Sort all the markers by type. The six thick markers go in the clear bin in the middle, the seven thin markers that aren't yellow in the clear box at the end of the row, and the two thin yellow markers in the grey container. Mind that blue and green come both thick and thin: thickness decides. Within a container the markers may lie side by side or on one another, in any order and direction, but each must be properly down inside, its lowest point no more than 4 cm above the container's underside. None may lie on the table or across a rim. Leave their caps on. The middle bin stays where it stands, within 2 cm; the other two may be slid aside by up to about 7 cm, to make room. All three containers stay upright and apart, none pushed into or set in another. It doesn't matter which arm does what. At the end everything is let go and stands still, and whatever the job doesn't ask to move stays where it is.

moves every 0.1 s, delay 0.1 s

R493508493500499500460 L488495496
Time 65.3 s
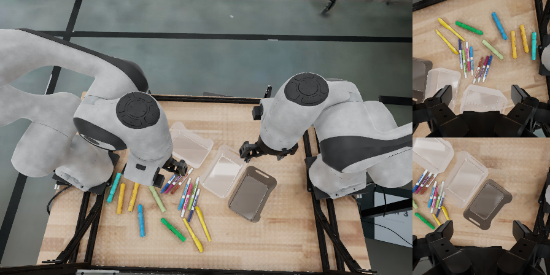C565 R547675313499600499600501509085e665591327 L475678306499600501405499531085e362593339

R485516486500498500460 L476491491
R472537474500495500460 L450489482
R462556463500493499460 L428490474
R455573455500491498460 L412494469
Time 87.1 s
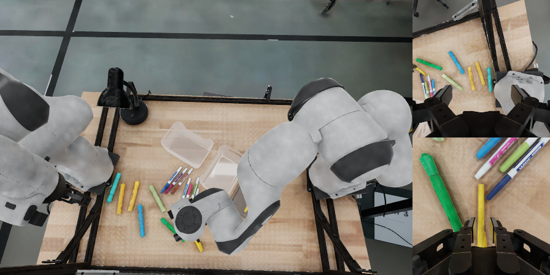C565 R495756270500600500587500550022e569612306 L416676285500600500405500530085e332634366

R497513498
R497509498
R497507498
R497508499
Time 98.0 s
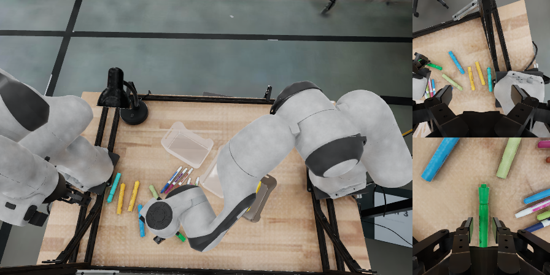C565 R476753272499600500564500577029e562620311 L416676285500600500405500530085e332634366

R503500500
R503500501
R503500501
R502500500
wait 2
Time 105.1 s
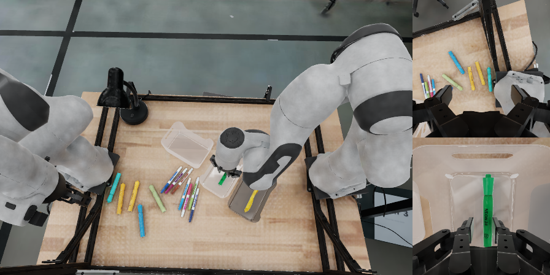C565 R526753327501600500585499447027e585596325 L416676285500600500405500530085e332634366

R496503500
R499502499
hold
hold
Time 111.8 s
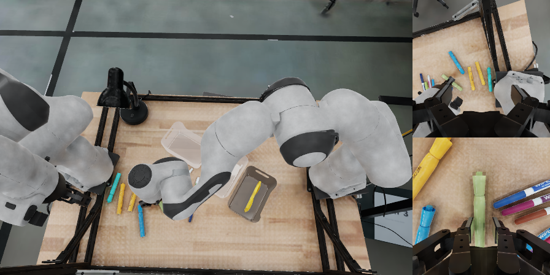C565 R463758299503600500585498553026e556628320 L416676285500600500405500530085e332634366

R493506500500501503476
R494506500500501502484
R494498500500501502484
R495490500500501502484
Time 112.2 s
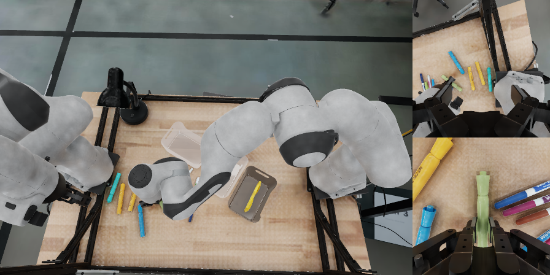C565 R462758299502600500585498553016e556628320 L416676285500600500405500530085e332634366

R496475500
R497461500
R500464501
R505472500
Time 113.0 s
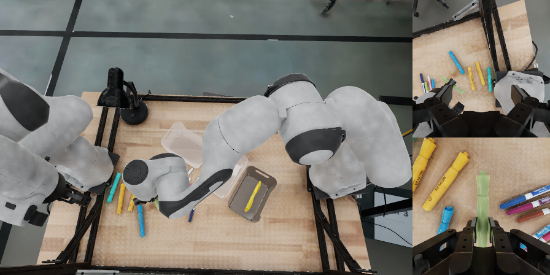C565 R458749299498600500585501553016e558624320 L416676285500600500405500530085e332634366

R510496499
R508495499
R505495499
R503496499
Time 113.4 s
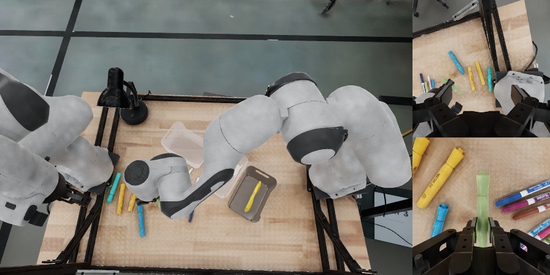C565 R460749299500600501585499553016e559624320 L416676285500600500405500530085e332634366

R501498499
hold
R499502500
R498502500
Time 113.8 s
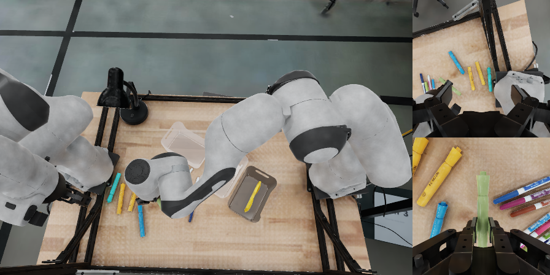C565 R461748299500600500585500552016e559622320 L416676285500600500405500530085e332634366

R498502499
R498502499
R498502499
R498502499
R498502500
R498502500
R509493504500505500490
R519485508500509500490
R542474518500520500490
R562464526501529501490
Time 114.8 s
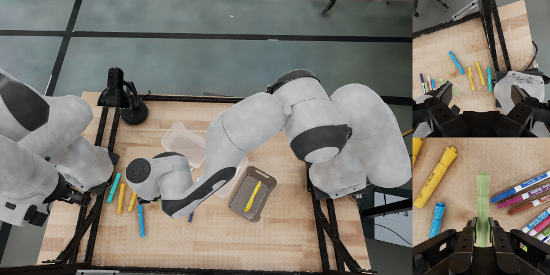C565 R463747299501600499588499547016e561620320 L416676285500600500405500530085e332634366

R579458534501539502490
R590455538502544502490
R596456540502548502490
R598458539502549502490
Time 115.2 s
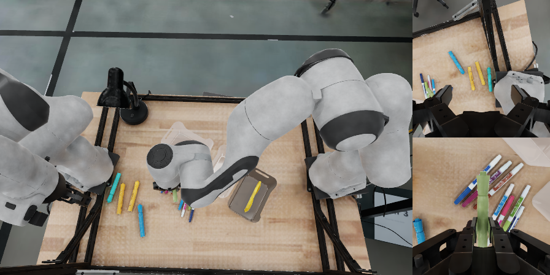C565 R481739307502600499599498511016e573606321 L416676285500600500405500530085e332634366

R598469538502548502490
R597478536502545503490
R585501530501537503490
R573520524501529503490
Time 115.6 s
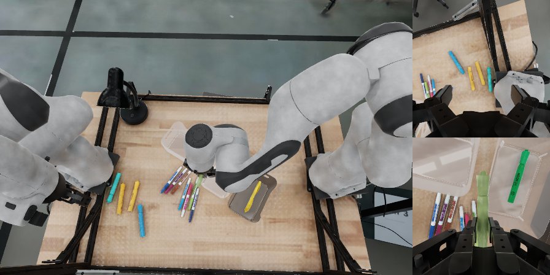C565 R507732319503600500593497464016e591592322 L416676285500600500405500530085e332634366

R550542514500518503490
R530558508500510503490
R512555503500504503490
R501551502
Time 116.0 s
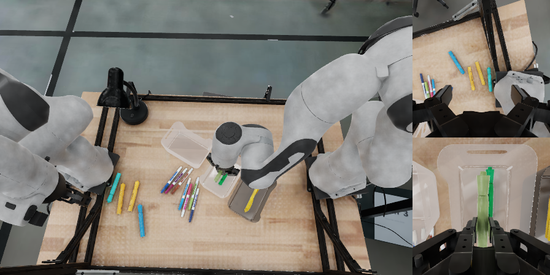C565 R523742324502600500585498447016e594591323 L416676285500600500405500530085e332634366

R495535502501501501514
R492521501501501501512
R489509501501501502512
R488502501
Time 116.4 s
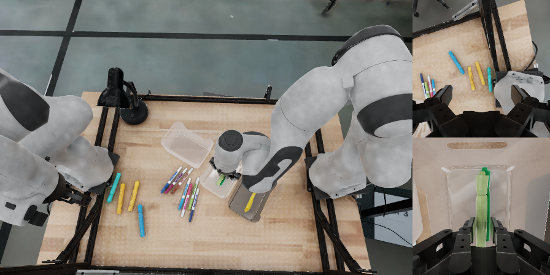C565 R526753324502600499584498446025e585596323 L416676285500600500405500530085e332634366

R490500501
R491500501
R492501501
R493501501
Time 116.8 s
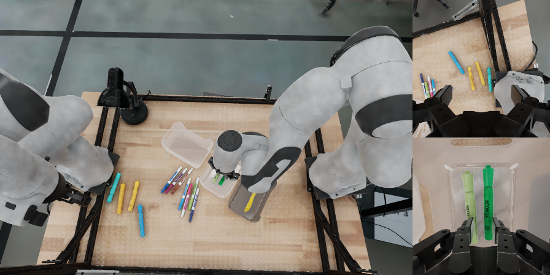C565 R524753324501600500584499445027e585596323 L416676285500600500405500530085e332634366

R496502501
R498502500
R499502500
hold
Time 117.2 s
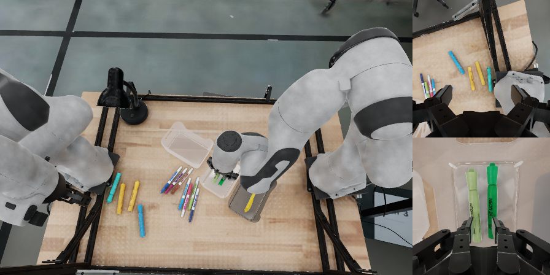C565 R523753324500600500584500445027e584596323 L416676285500600500405500530085e332634366

hold
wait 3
R501487500
R501474500
R499452497
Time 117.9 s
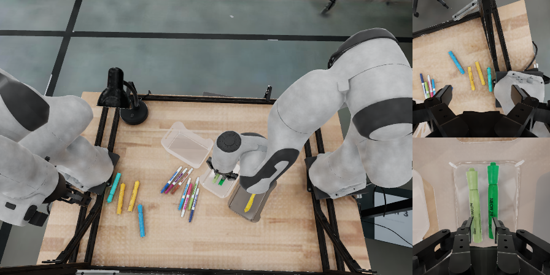C565 R522753324500600500584500445027e585596322 L416676285500600500405500530085e332634366

R498433493
R489430479500496499495
R482434466500492499495
R472454451500487499500
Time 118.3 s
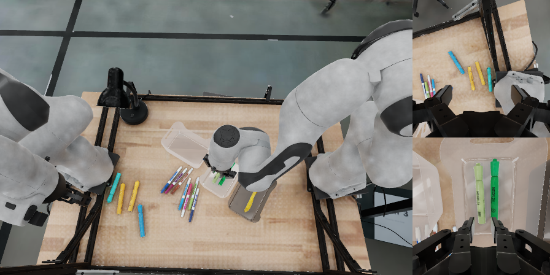C565 R518739321499600500584501446024e594591322 L416676285500600500405500530085e332634366

R465475441501484499500
R460496436501482498500
R457510436502481497500
R455526442502481497500
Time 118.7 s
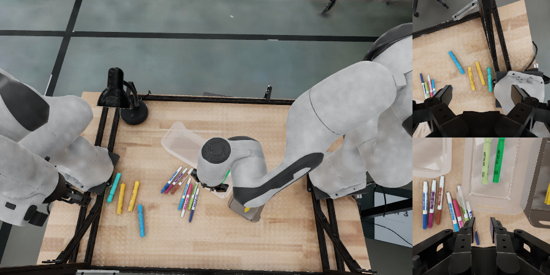C565 R508729303497600498591502459022e596590318 L416676285500600500405500530085e332634366

R454536447502482497500
R464543464502486497500
R474546479502489497500
R484542494502492498500
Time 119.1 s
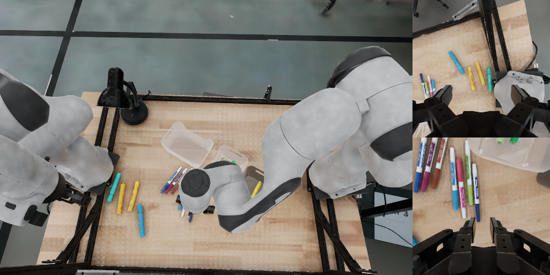C565 R497737286499600498596501472022e583598312 L416676285500600500405500530085e332634366

R489535501502494499500
R493527503502495500500
R494520504501496500500
R494514504501496501500
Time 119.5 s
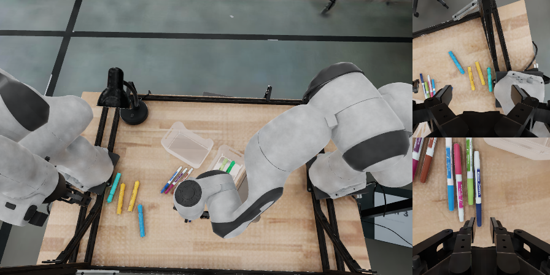C565 R495749284501600499597499474022e574605310 L416676285500600500405500530085e332634366

R494511505501496501500
R495506505501496501500
R496503506502496501500
R496500506502496501500
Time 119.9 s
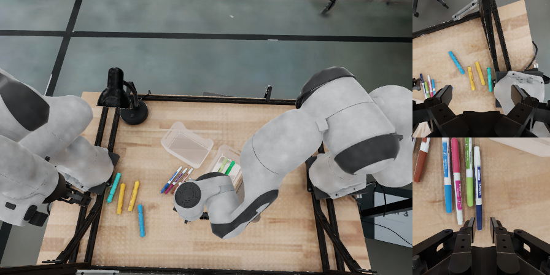C565 R495753284501600499597499474022e572608309 L416676285500600500405500530085e332634366

R496498506502496501500
R496498505501497501500
R496498505501497501500
R497498505501497500500
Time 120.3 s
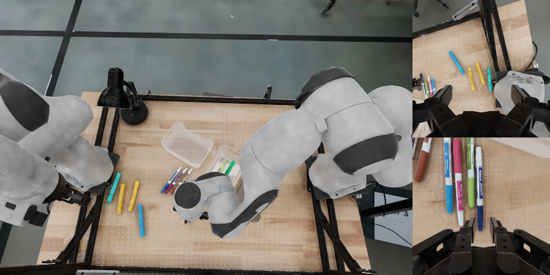C565 R494753284500600499597499475022e572608309 L416676285500600500405500530085e332634366

R498499504
R499499503
hold
hold
